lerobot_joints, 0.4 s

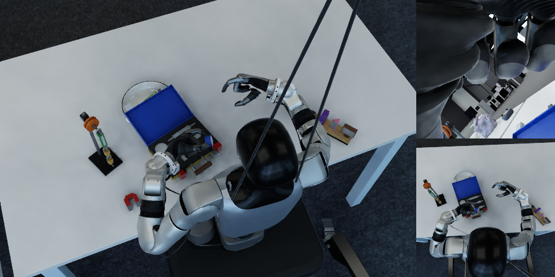R joints -32 -34 20 27 17 -34 43, 319 -44 203, -50 86 -7, 75 47 46, 45, tips -38 66 132, -36 125 131, -32 75 77, -47 78 73, -57 80 60. L joints 12 40 10 -43 -48 46 -33, 200 66 201, -23 -93 27, 90 -31 -31, 29, tips 13 76 132, 11 118 130, 14 82 77, 29 84 75, 42 84 66. Camera -418 243 1305, 49 -14 -86, -28 -96 0
{"right_j1.pos": -31.9, "right_j2.pos": -33.9, "right_j3.pos": 19.6, "right_j4.pos": 27.0, "right_j5.pos": 16.9, "right_j6.pos": -33.6, "right_j7.pos": 42.7, "right_grip.pos": 53, "right_thumb_x.pos": -37.9, "right_thumb_y.pos": 66.4, "right_thumb_z.pos": 132.3, "right_index_x.pos": -36.4, "right_index_y.pos": 124.8, "right_index_z.pos": 130.6, "right_middle_x.pos": -32.5, "right_middle_y.pos": 75.1, "right_middle_z.pos": 77.3, "right_ring_x.pos": -47.2, "right_ring_y.pos": 77.9, "right_ring_z.pos": 73.0, "right_little_x.pos": -56.9, "right_little_y.pos": 80.5, "right_little_z.pos": 59.7, "left_j1.pos": 12.2, "left_j2.pos": 40.3, "left_j3.pos": 9.7, "left_j4.pos": -42.7, "left_j5.pos": -48.0, "left_j6.pos": 46.0, "left_j7.pos": -33.3, "left_grip.pos": 34, "left_thumb_x.pos": 13.1, "left_thumb_y.pos": 76.0, "left_thumb_z.pos": 131.6, "left_index_x.pos": 11.0, "left_index_y.pos": 117.9, "left_index_z.pos": 130.4, "left_middle_x.pos": 13.9, "left_middle_y.pos": 81.8, "left_middle_z.pos": 76.6, "left_ring_x.pos": 29.1, "left_ring_y.pos": 83.9, "left_ring_z.pos": 74.7, "left_little_x.pos": 42.4, "left_little_y.pos": 84.4, "left_little_z.pos": 66.2}

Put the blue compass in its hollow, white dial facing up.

{"right_j1.pos": -31.9, "right_j2.pos": -33.9, "right_j3.pos": 19.6, "right_j4.pos": 27.0, "right_j5.pos": 16.9, "right_j6.pos": -33.6, "right_j7.pos": 42.7, "right_grip.pos": 58, "right_thumb_x.pos": -38.1, "right_thumb_y.pos": 66.9, "right_thumb_z.pos": 132.2, "right_index_x.pos": -36.5, "right_index_y.pos": 124.2, "right_index_z.pos": 130.6, "right_middle_x.pos": -32.5, "right_middle_y.pos": 75.1, "right_middle_z.pos": 77.3, "right_ring_x.pos": -47.2, "right_ring_y.pos": 77.9, "right_ring_z.pos": 73.0, "right_little_x.pos": -56.9, "right_little_y.pos": 80.5, "right_little_z.pos": 59.7, "left_j1.pos": 4.0, "left_j2.pos": 19.7, "left_j3.pos": -4.1, "left_j4.pos": -32.3, "left_j5.pos": -44.6, "left_j6.pos": 42.4, "left_j7.pos": -19.5, "left_grip.pos": 0, "left_thumb_x.pos": 13.0, "left_thumb_y.pos": 75.9, "left_thumb_z.pos": 131.7, "left_index_x.pos": 11.0, "left_index_y.pos": 117.7, "left_index_z.pos": 130.4, "left_middle_x.pos": 14.0, "left_middle_y.pos": 81.8, "left_middle_z.pos": 76.6, "left_ring_x.pos": 29.1, "left_ring_y.pos": 83.9, "left_ring_z.pos": 74.7, "left_little_x.pos": 42.4, "left_little_y.pos": 84.4, "left_little_z.pos": 66.2}
